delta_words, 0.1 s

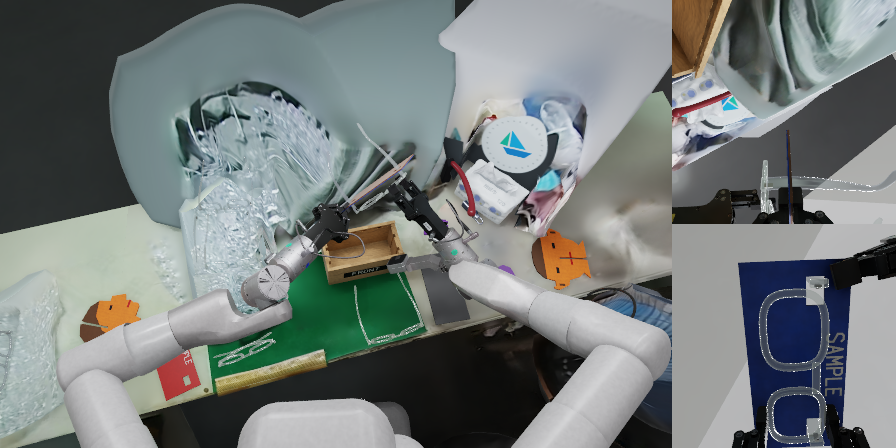R 124 828 489, -66 -41 63, -38 -54 -75, 46. L 14 872 462, 56 31 77, -63 -44 64, 3. Camera 1133, -1 90 44, 100 1 0

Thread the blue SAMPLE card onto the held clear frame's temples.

R right 0 tipaway 0 close 45 L right 4 down 4 near 5 tipaway 0 close 3
